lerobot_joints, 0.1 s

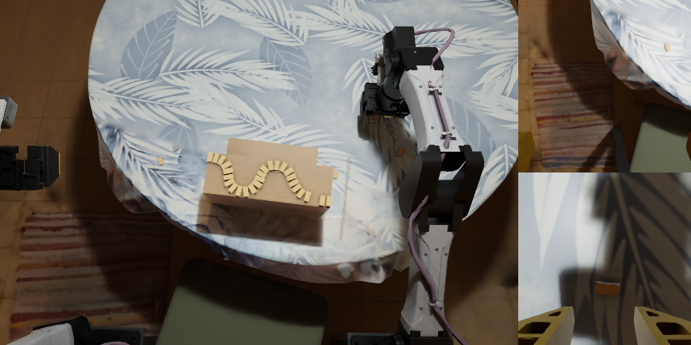R joints 1 147 137 -71 0 4, 529 -297 46, 15 1 -99, -4 -100 -1, 36. L joints 13 78 97 -84 5 12, 276 358 308, 45 1 -90, 0 -100 -2, 94. Camera 30 -31 910, 37 1 -93, 2 -100 0
{"right_j1.pos": 1.3, "right_j2.pos": 147.5, "right_j3.pos": 136.6, "right_j4.pos": -71.0, "right_j5.pos": 0.3, "right_j6.pos": 3.6, "right_grip.pos": 39, "left_j1.pos": 13.0, "left_j2.pos": 77.8, "left_j3.pos": 97.2, "left_j4.pos": -83.7, "left_j5.pos": 5.4, "left_j6.pos": 12.2, "left_grip.pos": 100}

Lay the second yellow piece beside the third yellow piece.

{"right_j1.pos": 1.3, "right_j2.pos": 148.3, "right_j3.pos": 137.0, "right_j4.pos": -71.3, "right_j5.pos": 0.6, "right_j6.pos": 3.8, "right_grip.pos": 40, "left_j1.pos": 13.0, "left_j2.pos": 77.8, "left_j3.pos": 97.2, "left_j4.pos": -83.7, "left_j5.pos": 5.4, "left_j6.pos": 12.2, "left_grip.pos": 100}
